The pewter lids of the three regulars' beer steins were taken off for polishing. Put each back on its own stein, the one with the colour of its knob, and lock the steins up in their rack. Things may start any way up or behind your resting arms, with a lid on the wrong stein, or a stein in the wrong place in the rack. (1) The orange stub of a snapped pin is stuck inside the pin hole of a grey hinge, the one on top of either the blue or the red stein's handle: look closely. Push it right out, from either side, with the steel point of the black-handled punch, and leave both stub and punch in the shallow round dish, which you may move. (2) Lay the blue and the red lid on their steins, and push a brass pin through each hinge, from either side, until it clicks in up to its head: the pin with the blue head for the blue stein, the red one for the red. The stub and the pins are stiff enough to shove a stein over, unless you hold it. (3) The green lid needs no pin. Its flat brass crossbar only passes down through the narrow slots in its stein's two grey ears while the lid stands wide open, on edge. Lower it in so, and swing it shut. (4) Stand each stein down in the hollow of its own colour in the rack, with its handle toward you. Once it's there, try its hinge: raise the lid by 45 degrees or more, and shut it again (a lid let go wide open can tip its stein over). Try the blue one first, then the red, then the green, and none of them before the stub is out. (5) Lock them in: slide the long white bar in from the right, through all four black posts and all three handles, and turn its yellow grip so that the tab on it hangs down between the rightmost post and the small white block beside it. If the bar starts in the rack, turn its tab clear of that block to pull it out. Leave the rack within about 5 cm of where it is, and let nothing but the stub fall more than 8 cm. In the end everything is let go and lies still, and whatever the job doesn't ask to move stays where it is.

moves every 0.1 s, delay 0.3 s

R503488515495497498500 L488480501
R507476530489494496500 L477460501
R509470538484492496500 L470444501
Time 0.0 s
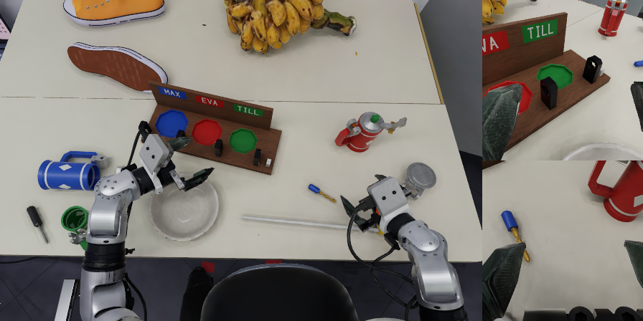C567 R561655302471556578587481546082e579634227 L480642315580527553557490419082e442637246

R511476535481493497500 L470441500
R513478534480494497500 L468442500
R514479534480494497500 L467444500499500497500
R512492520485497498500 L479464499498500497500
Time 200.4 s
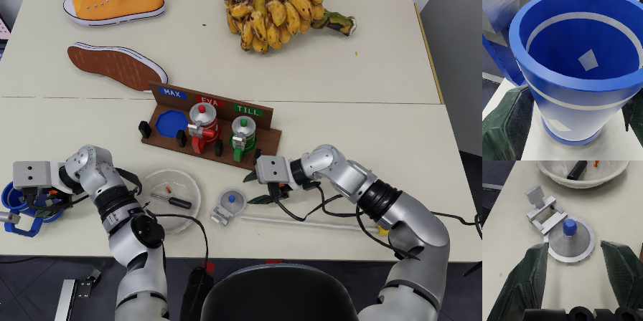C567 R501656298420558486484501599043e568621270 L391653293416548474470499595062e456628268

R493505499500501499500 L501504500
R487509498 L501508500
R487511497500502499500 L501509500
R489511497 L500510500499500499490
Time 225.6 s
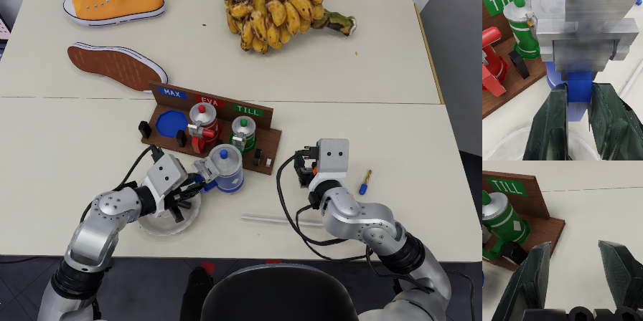C567 R534643315487551585599514507039e574634253 L482642300572551546555498416014e433629239

R524515483498514497500
R526518480497515497500
R523516481497514497500
R524516481498514497500
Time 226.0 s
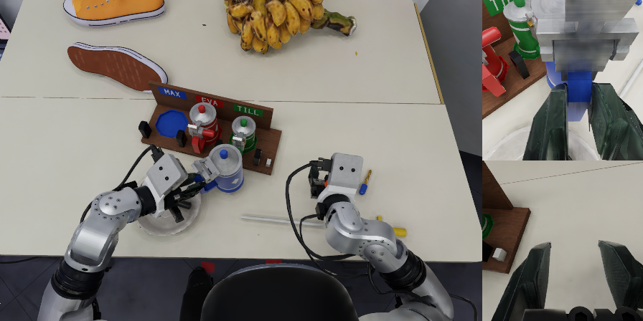C567 R544649310506554584599510487039e575637244 L482642300572551546555498416014e433629239

R524516481498514497500
R524517481497514497500
R513509488499509498500
R511509489499507498500
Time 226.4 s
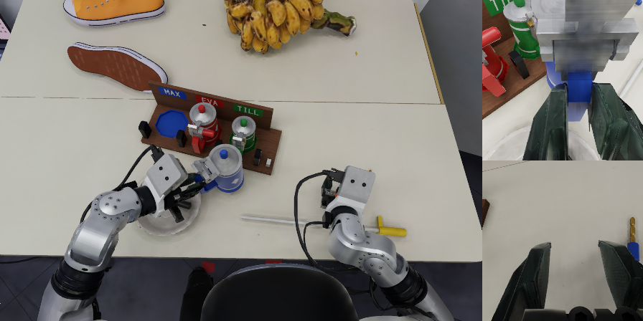C567 R554655304523557579595505469039e575639238 L482642300572551546555498416014e433629239

R511511488498507498500
R511512487497507499500
R509511489497506499500
R508509490498505499500e493505489
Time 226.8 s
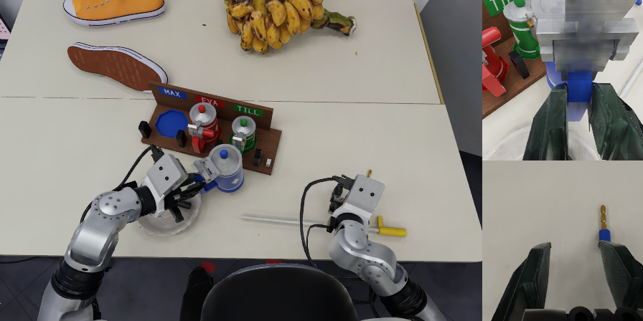C567 R559658301533556576591503459039e575640233 L482642300572551546555498416014e433629239

R507509490498504499500e493506489
R506508491498503498500
R506507492498503498500
R505508491498503499500
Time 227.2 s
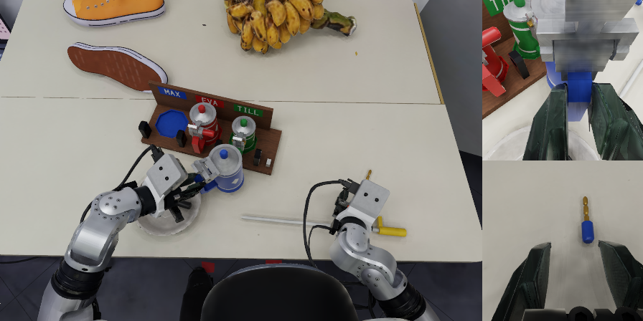C567 R563660299538557573588502452039e574641231 L482642300572551546555498416014e433629239

R503507492498502499500
R500506494
R499505495
R498505495
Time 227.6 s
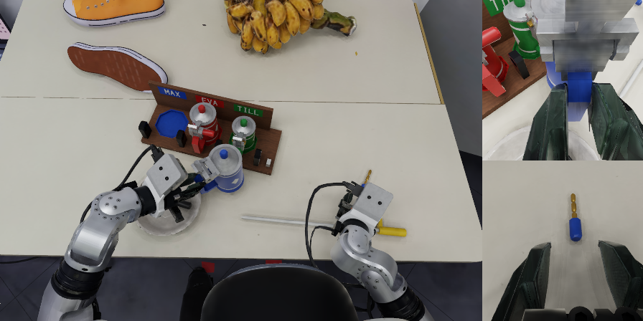C567 R565661298542557571586500449039e573642229 L482642300572551546555498416014e433629239

R497504494
R498504494
R497503496
R498501498
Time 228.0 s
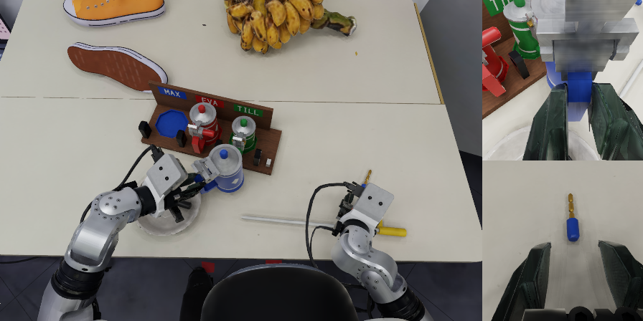C567 R566662298542557571586499449039e573642229 L482642300572551546555498416014e433629239

hold
hold
hold
hold
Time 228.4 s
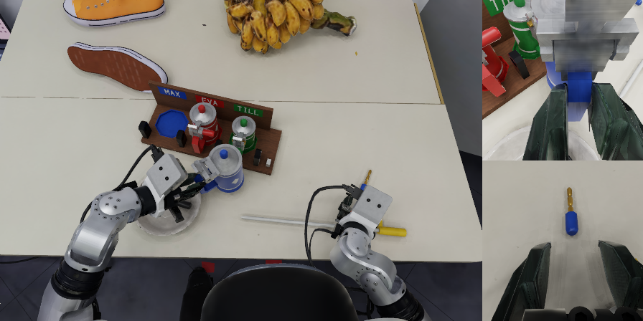C567 R565662297542558570586499449039e573642228 L482642300572551546555498416014e433629239

R504504506
R507508511
R509509512
R509507511
R508506510
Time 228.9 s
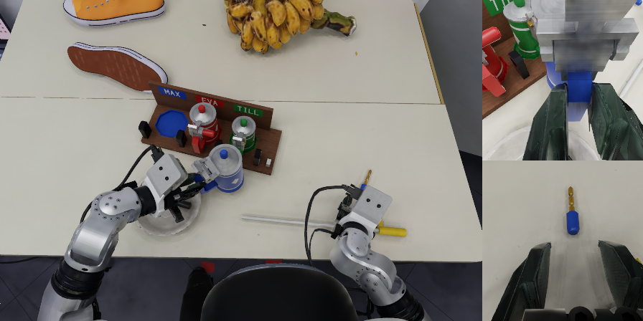C567 R565663298541558570587500450039e573642228 L482642300572551546555498416014e433629239

R508505509
R507504507
R506503507
R506503507
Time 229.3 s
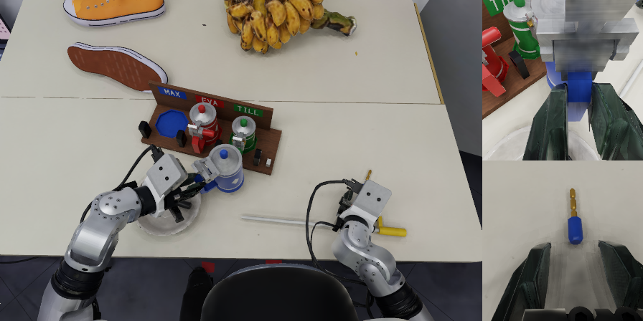C567 R567666301541558570587499450039e573642230 L482642300572551546555498416014e433629239

R506503508
R506503507
R505502505
R503500503
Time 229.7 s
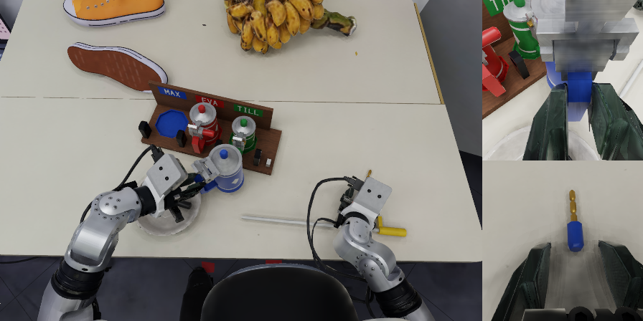C567 R568668303541558570587499450039e573642231 L482642300572551546555498416014e433629239

R502499502500500500460
R502499502500500500460
R502499502500500500475
R502499502500500500488
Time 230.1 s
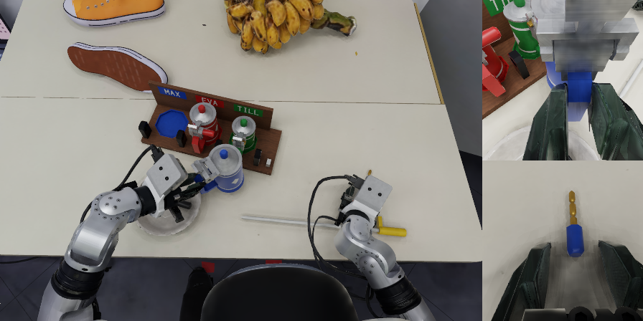C567 R569668304541558570587499450025e573642232 L482642300572551546555498416014e433629239

R501499501500500500488
R501500501500500500488
hold
hold
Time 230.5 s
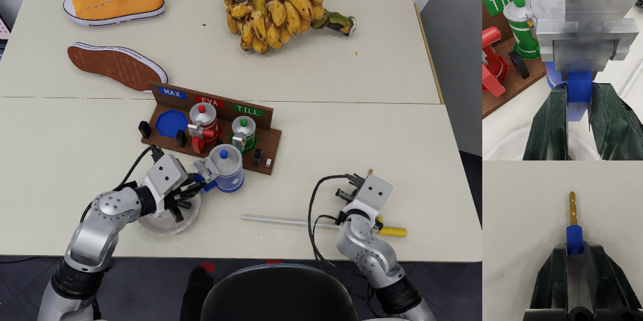C567 R569668304542558570586499450012e573642232 L482642300572551546555498416014e433629239

hold
hold
R500486501500499501490 L506488483499499501490
R499472501500497501490 L512476466498498501490
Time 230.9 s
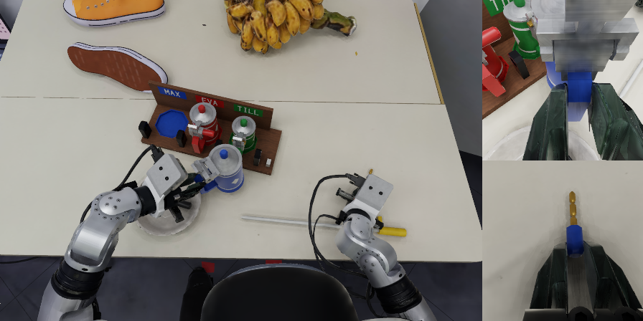C567 R570668304542558570586499450012e573641232 L482642300572551546555498416014e434629239

R496474501501492504490 L526478467497498500490
R494486501500488507490 L534489478496498500490
R495495501500488507490 L533499488495498500490e518507531
R494495500500487507490 L532510494494499501490e511499521
R493495498500487507490 L534515501493499500490
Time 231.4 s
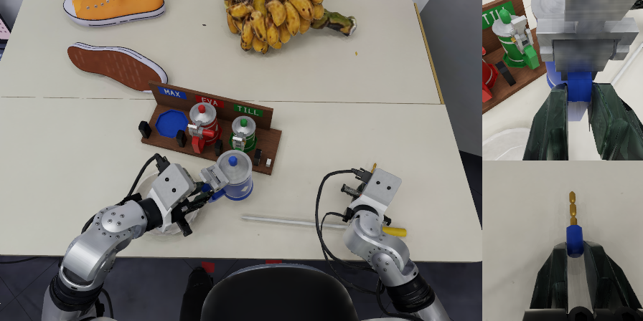C567 R570661305536559572589501455012e576638233 L489634293572550549558497418014e435630242

R494494497500487507490 L540511507495499496490
R493492497500487507490 L539514509495498497490
R494491496500486506490 L537516512495497498490e521504517
R494491496500487506490 L535515514497497499490e521503516
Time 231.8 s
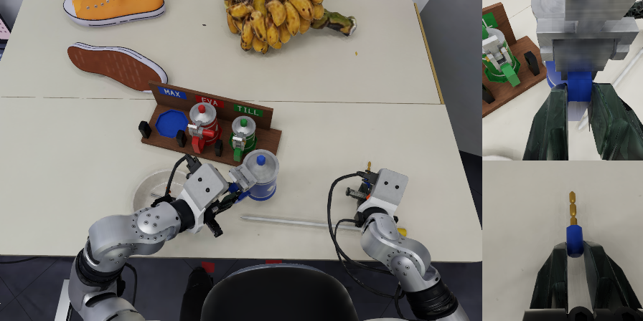C567 R568660305520562576595507469012e581633230 L501634293571551549559495420014e441632252

R494491495499487506490 L533516517499495501490
R494490495499487507490 L536516516500495501490
R496491494499488506490 L533515517500495502490
R497490494500487506490 L531517518503492505490
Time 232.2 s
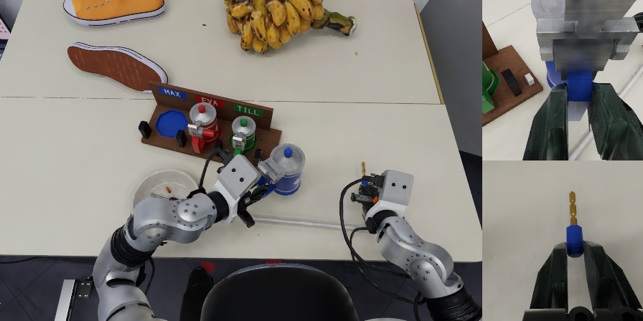C567 R566657303502563577598514486012e584628227 L514638298571551549561489421014e449634259

R496488494500486507490 L531519519505491508490
R498489494499488506490 L528518516506491508490
R497488493499487507490e502493497 L515511511504494506490
R495487491499484508490e502494498 L505505505503497504490
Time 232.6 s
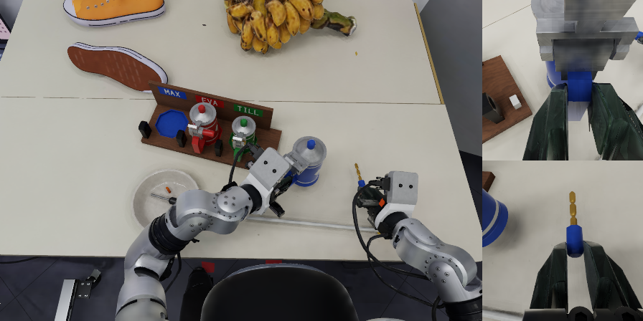C567 R563654300481564575597522505012e586622225 L527644305565552555568492427014e461636263

R495485490499483508490 L502499502
R496486490499482507490 L503498500
R494484490500482508490 L503498499
R494484490500482509490 L504497499
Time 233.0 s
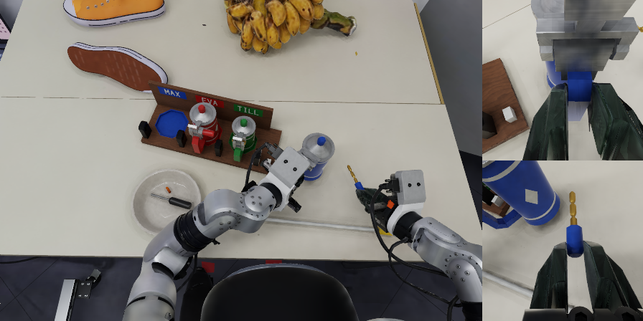C567 R559649297460562568591532524012e587618224 L530648308559555559572497431014e467637265

R493484489500483509490 L503497499
R492483490500483509490 L502498499
R490483491500483509490
R490485494500485508490
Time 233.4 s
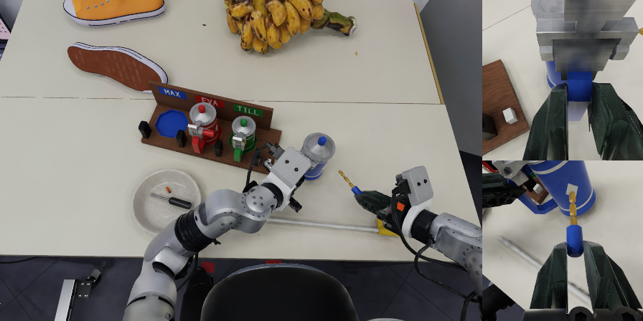C567 R556644294441557557580541543012e588615225 L530647308559554560572498430014e467636265

R493489496500489507490
R494494502500495504490
R495497506500498502490
R495498507
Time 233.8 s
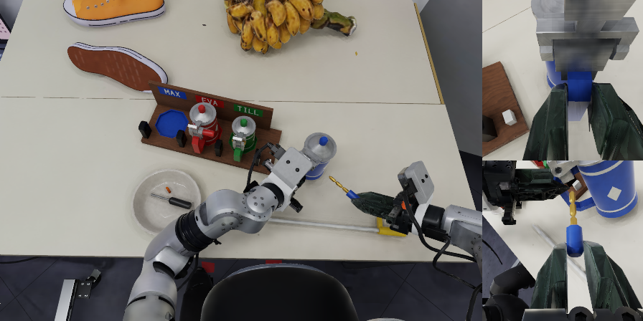C567 R551638290423550540563549560012e589612229 L531647308559554560572499430014e468636265

R496498506500500502490
R496498506
R496497507500500502490
R496497507
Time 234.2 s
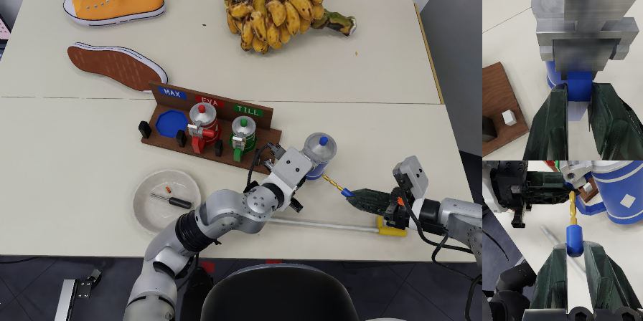C567 R548638291421549537561550562012e589611231 L531647307559554560572499430014e468636265

R499498505
R501499503
R502499503
R503498503
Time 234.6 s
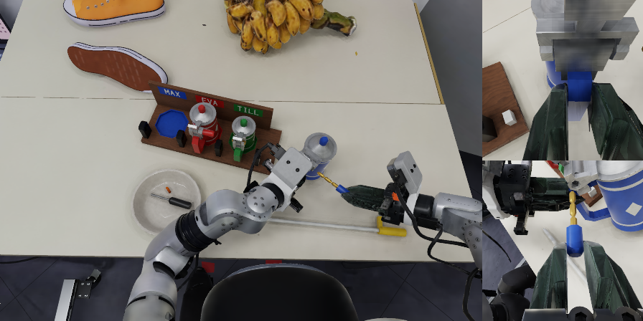C567 R546637293420548536559550563012e589611233 L531647307559554560572499430014e468636265

R503498503
R502497503
R501498502
R501498502
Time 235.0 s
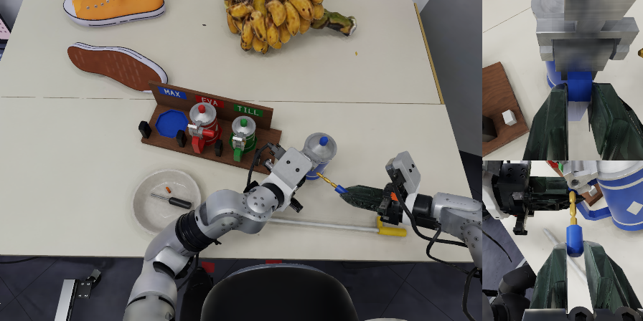C567 R546637293420548536559551562012e589611234 L531647307559554560572499430014e468636265

R501499501
hold
hold
hold
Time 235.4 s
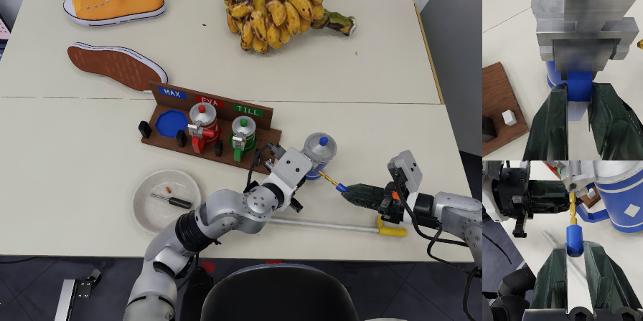C567 R547637293420548537560551562012e589610234 L531647307559554560572499430014e468636265

hold
R498501501500501500490
R497502503500502501490
R496502502
R496502500
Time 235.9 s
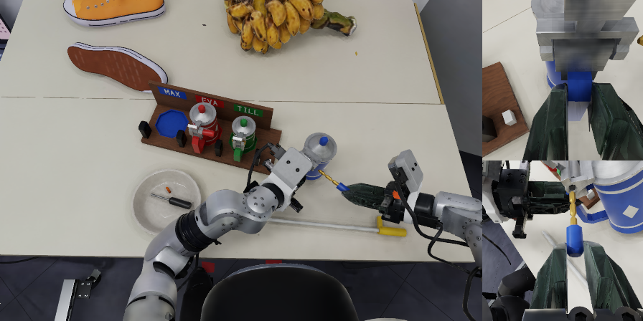C567 R547637294421548538560551562012e589611234 L531647307559554560572499430014e468636265

R495501502
R494500504
R494500504
R495501504
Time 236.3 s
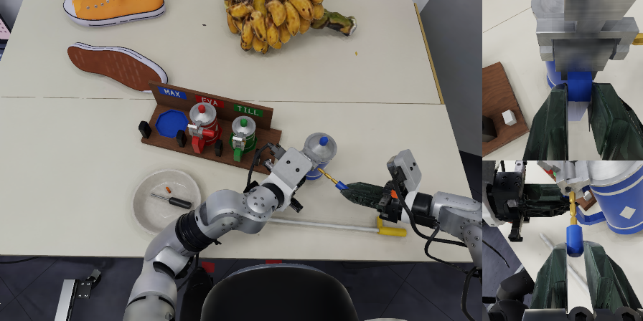C567 R546637295421547539561551561012e589611234 L531647307559554560572499430014e468636265

R494501505
R495501505
R495501504
R494501505
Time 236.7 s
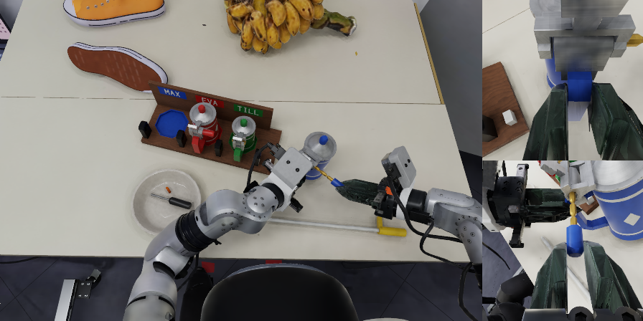C567 R544637296421547539560551561012e589611236 L531647308559554560572499430014e468636265

R495500505
R494500505
R494500506
R494500505
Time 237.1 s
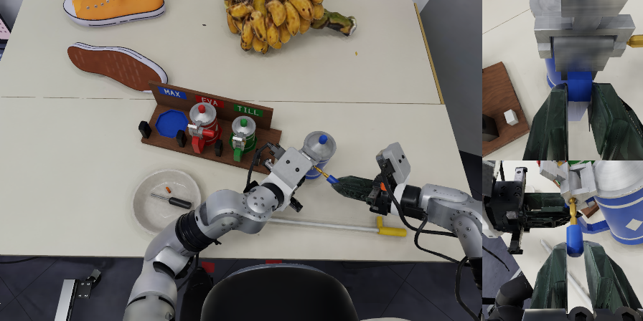C567 R542637298421547539561551561012e589612238 L530647308558554561572500431014e468636265

R495501506
R494500506 L501500498
R495500506 L501500499
R494500506 L503500497
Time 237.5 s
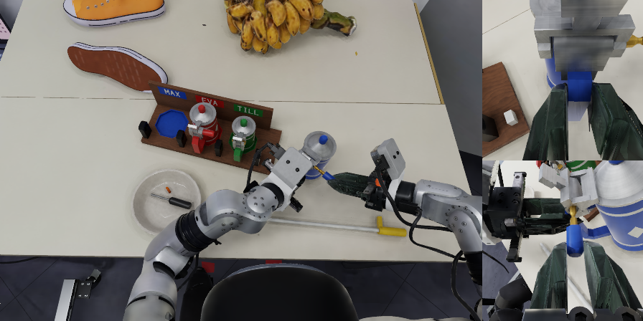C567 R540637300421547539560551561012e588612240 L531647308559554560572499430014e468636265

R494501506 L504501495
R494500506 L506501494
R494499507 L508500492499503498490
R500500500500500500490 L500500500500500500490
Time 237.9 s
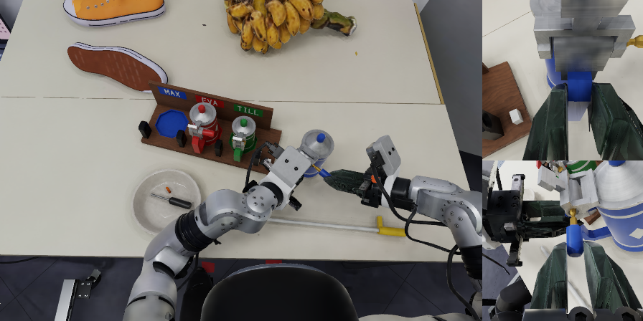C567 R539638301421548538560552561012e588613242 L529647309556554563574501433014e468636265

R500500500 L500500500
hold
R499499502
R499499502
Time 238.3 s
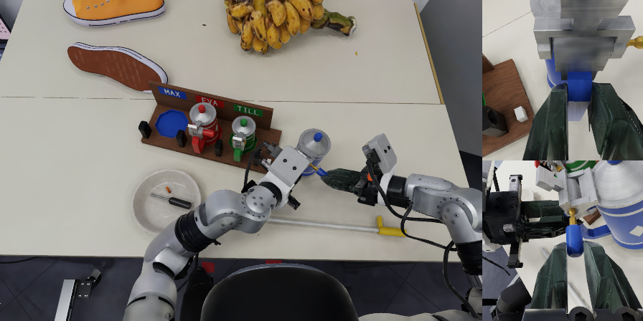C567 R539638301421548537560553560012e588614243 L529648309556554562574501433014e467637265

R499499502
R497499503 L500499500
R495499505 L502500499
R495500504 L502500498
R494500505 L505500495
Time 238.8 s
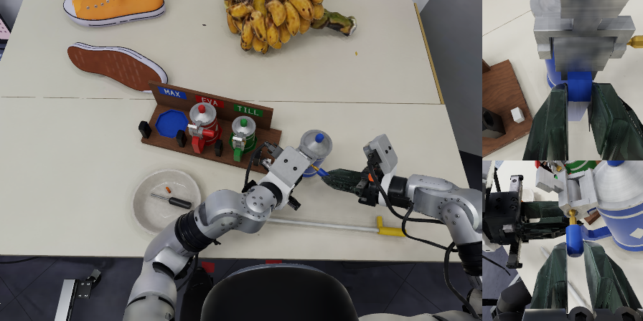C567 R538638301421548538560552560012e588614243 L529648309556554563574501433014e467637265

R492499505 L507500493
R493499504 L508500492
R495498503 L512500489499503498490
R496498502 L514500487498504498490
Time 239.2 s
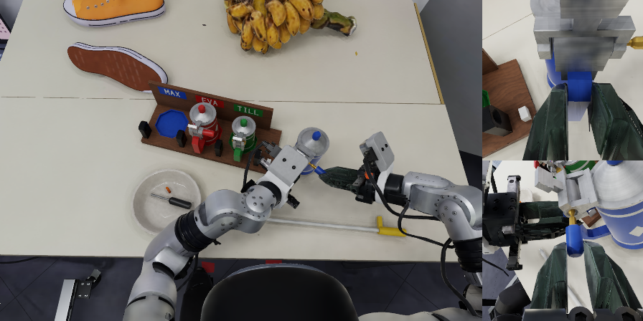C567 R537638303421549538561551560012e587614245 L527648310552554566577504436014e468637265

R496497502 L515499486499504498490
R495496502 L517499485498506498490
R495497502 L516498485498506497490
R495496502 L516498486498507497490
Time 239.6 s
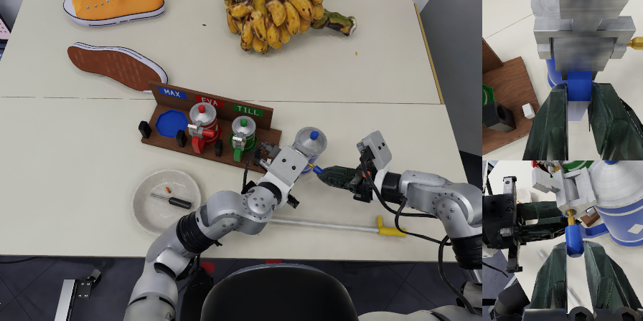C567 R537639303422550537562552559013e587614246 L527648310550554567578505438014e468637264

R495496502 L516498486498507496490
R495496502 L516498486498507496490
R495496502 L516498486498507496490
R495495502 L516497486498507496490
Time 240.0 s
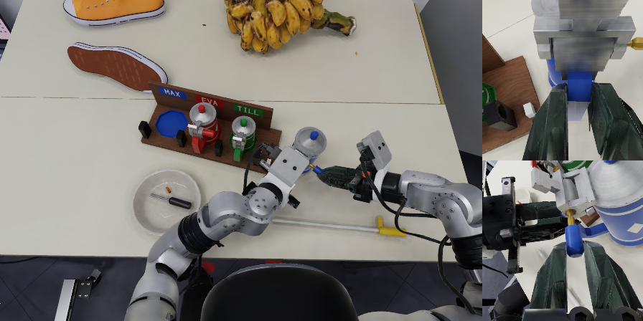C567 R537639303422550537562552559013e587614245 L527648310549555568579505439014e469637264

R495495502 L516497486498507497490
R495495502 L516497486498507497490
R503497497501500500490 L516497486498507497490
R511499491501500499490 L516497486498507496490
R515498488 L515498487498507497490
R516497488 L510497492499504497490
R515497488 L504498497
R513498490 L499499502
R512499492 L496500505501497501490
